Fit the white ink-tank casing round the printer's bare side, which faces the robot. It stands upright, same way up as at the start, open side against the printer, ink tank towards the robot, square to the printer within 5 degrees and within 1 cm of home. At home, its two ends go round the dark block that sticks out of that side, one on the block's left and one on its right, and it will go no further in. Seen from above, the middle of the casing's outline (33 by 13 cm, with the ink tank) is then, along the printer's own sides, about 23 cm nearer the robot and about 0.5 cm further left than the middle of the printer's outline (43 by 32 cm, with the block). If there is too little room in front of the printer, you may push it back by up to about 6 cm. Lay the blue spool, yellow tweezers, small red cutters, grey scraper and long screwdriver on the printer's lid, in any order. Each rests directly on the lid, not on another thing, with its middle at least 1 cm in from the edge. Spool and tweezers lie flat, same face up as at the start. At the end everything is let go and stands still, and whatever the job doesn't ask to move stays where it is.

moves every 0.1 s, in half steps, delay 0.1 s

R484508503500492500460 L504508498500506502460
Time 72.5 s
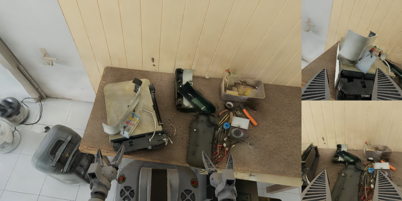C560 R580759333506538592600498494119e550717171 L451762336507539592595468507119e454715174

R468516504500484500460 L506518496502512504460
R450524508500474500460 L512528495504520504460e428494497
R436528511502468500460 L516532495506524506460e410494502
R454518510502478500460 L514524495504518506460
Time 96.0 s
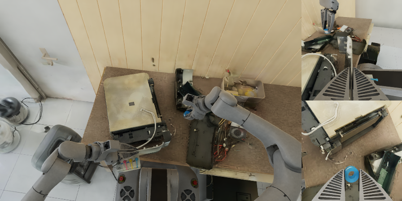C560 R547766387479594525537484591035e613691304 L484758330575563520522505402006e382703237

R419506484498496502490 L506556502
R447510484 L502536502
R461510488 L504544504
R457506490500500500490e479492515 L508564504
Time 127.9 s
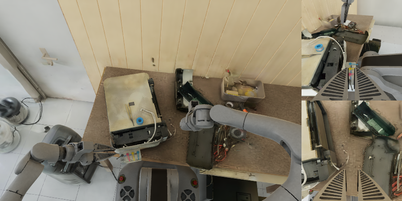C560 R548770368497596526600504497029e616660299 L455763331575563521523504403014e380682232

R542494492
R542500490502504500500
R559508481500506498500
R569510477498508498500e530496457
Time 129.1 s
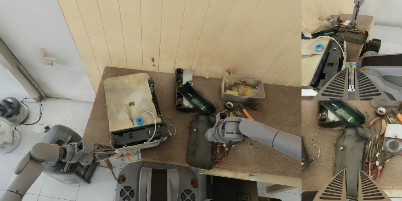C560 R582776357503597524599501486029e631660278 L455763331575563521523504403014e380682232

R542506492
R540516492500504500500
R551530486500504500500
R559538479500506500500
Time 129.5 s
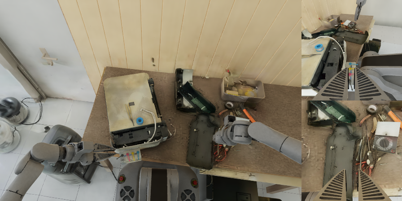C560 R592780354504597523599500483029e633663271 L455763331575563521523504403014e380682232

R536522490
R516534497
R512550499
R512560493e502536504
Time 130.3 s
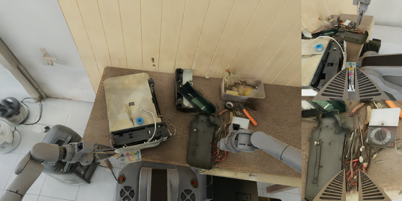C560 R600795351504597523598500481029e635672268 L455763331575563521523504403014e380682232

R502522502
R502518504
R500514506
R500512506
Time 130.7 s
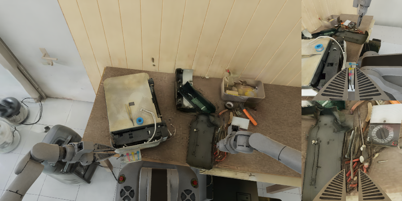C560 R600799351504597523598500480029e635673269 L455763331575563521523504403014e380682232

R500512504e500516504
R500512504e500518502
R504514498
R504510498
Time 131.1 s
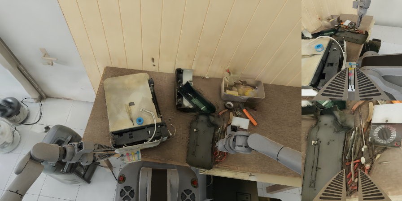C560 R600801351504597523598501481029e635674269 L455763331575563521523504403014e380682232

R502504502
R500500504
R500498506
R500498506
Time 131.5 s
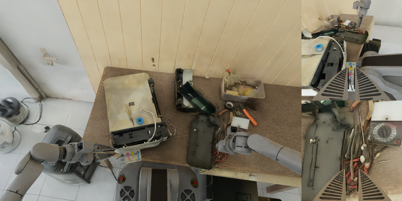C560 R600802351504597523598500481029e635675269 L455763331575563521523504403014e380682232

hold
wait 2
R502518506500502498500
R505538512
R502552508
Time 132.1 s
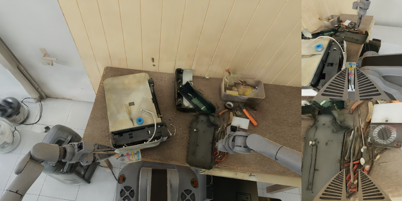C560 R600803353505597524598500480029e635676271 L455763331575563521523504403014e380682232

R502552504
R502542504e495522518
R500532502e497522512
R502526494
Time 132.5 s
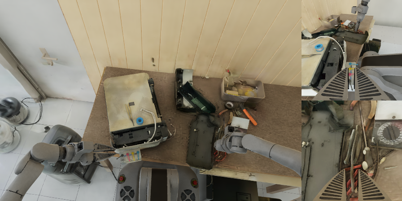C560 R601811355505597524598500480029e633678276 L455763331575563521523504403014e380682232

R500516496
R498508498498500500471
R498506496498500502471
R500504494498500500490
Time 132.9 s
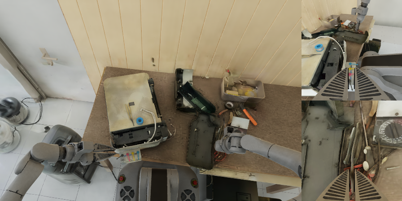C560 R601813355505597524598500480009e633680277 L455763331575563521523504403014e380682232

R500502494498500500493
R500502492498500500493
R500502492498500500493
R500500492
R500496492
R500482492
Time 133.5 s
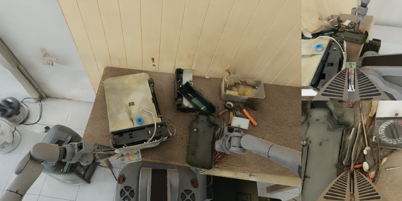C560 R601813356505597524598500480007e633679276 L455763331575563521523504403014e380682232

R500466494
R500450494
R498438496
R498460498
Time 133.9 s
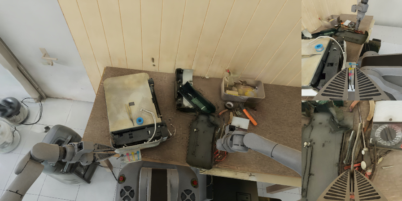C560 R601806355506597523598499480007e634678274 L455763331575563521523504403014e380682232

R498484498
R500500492
R500502490
R500502490
R500500492
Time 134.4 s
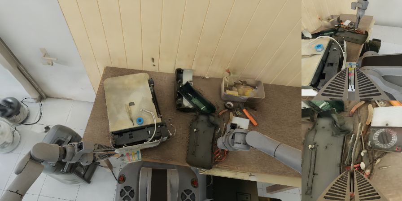C560 R601803356505597524598500480007e634676273 L455763331575563521523504403014e380682232

R498500496
hold
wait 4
R498474500500498500493
R496450500500496500493
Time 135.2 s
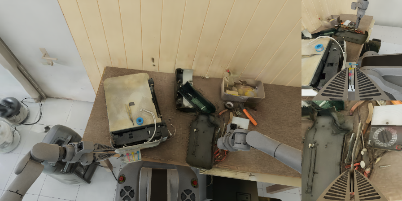C560 R601802354505597523598499480007e634676272 L455763331575563521523504403014e380682232

R476416509504494502493
R459398512504492504493
R429408519504490504493
R411420528506490502493
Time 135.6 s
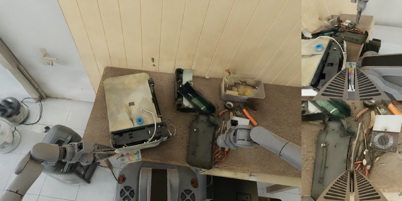C560 R595787354503597523599501484007e635672270 L455763331575563521523504403014e380682232

R415448524504490500493e478446549
R425466522504492500493e474448549
R429472521504494502493
R451480514
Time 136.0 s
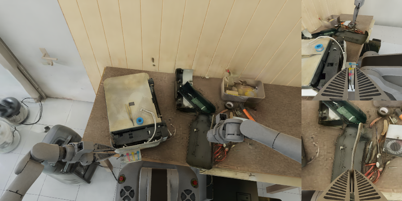C560 R579778358501597525599502490007e631663279 L455763331575563521523504403014e380682232

R449484514502496502493
R437482513502494502493e470466541
R429480515502492500493e462462548
R451484514
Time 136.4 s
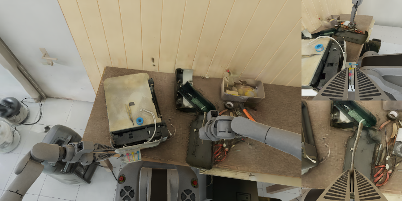C560 R567774359499597525600503493007e626659285 L455763331575563521523504403014e380682232

R449486514504496500493
R439486513502496502493
R427484514502494502493
R451490512
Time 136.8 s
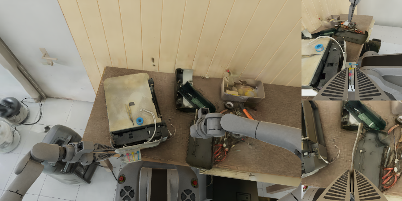C560 R556771362497596526600504497007e621655292 L455763331575563521523504403014e380682232

R451492512502496500493
R437490515502494502493
R425488516502492502493
R448494510
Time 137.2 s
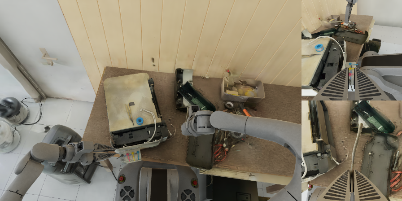C560 R544769364496596527600504501007e614653298 L455763331575563521523504403014e380682232

R449496512502496502493
R435494515502494502493
R423492516502492502493
R448496510
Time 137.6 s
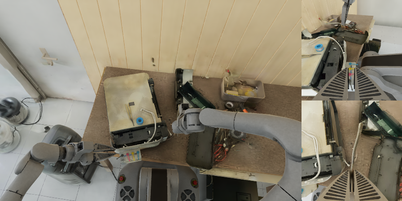C560 R533767366494596528600505505007e607652304 L455763331575563521523504403014e380682232

R448498510502496502493
R433496513502494504493
R421496514502492504493
R444498509
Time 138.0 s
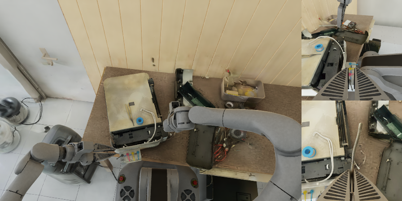C560 R521766368492596528599506509007e600652309 L455763331575563521523504403014e380682232

R444500507500494502493e469524523
R430498511502494502493e461530528
R422504510502492502493
R448504506500494502493
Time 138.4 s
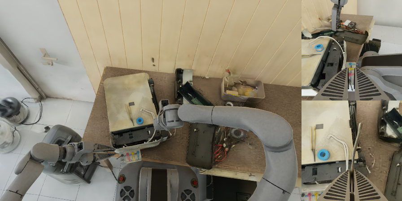C560 R509765370490595529599507513007e592655314 L455763331575563521523504403014e380682232

R446500509500494502493
R430498509500492502493
R416500508502490502493
R442502503500494502493e465528516
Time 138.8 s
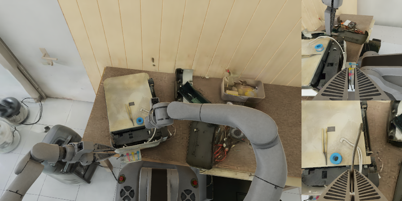C560 R498765373488595529598507517007e584658317 L455763331575563521523504403014e380682232

R444502503500494502493e467532514
R436502511502492502493
R422502512502490502493
R444500507502494502493
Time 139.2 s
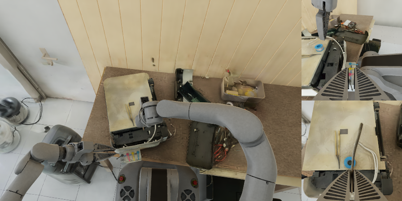C560 R486765374486595529597508521007e575662320 L455763331575563521523504403014e380682232

R440500505502494502493
R428498511502492504493
R418498510500490504493e438542505
R444500505500494502493e458536504
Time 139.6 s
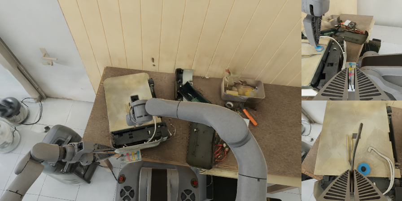C560 R474765376484594530596509526007e565666321 L455763331575563521523504403014e380682232

R446512503500496500493
R434512509502494502493
R432510505502492502493
R438522505
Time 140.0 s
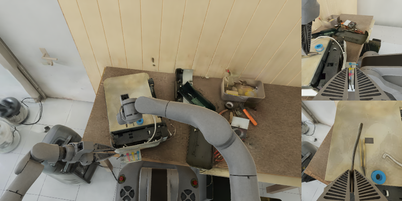C560 R463766378482594530595509529007e554673321 L455763331575563521523504403014e380682232

R436530505e433562483
R438538503e433570479
R448546496
R468530496
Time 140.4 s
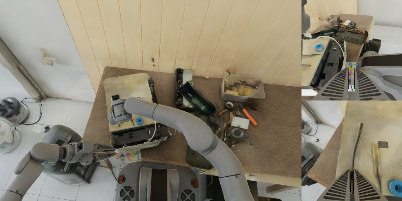C560 R452771381482594530595509530007e543681318 L455763331575563521523504403014e380682232

R484516495
R498510500
R500506500500500500515e502518498
R498504500500500502515e502518500
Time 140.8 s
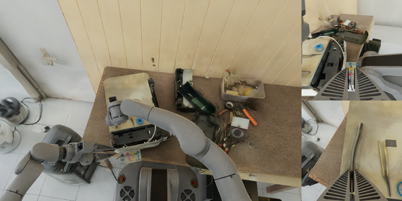C560 R449774380482594530595509531008e538685315 L455763331575563521523504403014e380682232

R500504500498500502513
R502502504
R502484498
R503468488
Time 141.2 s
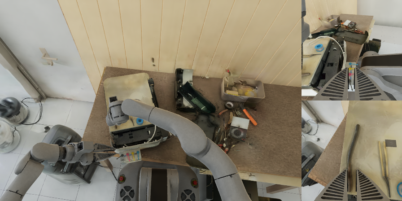C560 R449775379481594529595509531021e539686316 L455763331575563521523504403014e380682232

R510450492
R512442493
R508460500
R502480506
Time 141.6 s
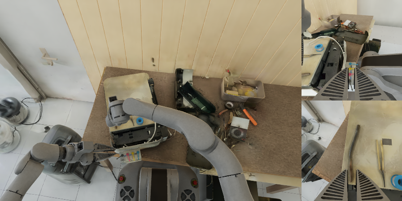C560 R451767376481594529594509532021e543682318 L455763331575563521523504403014e380682232

R500492506
R498494504
R498494504
R498494504
R500496504
R500496502
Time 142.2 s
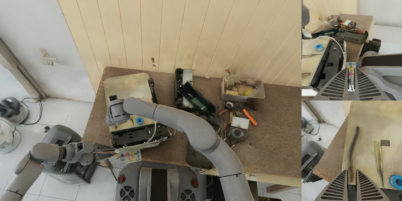C560 R451766376481594529595510531021e544681318 L455763331575563521523504403014e380682232

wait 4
R530500497502492496495
R560502491502486494495
R552502498502490494500
R556504497502490492500
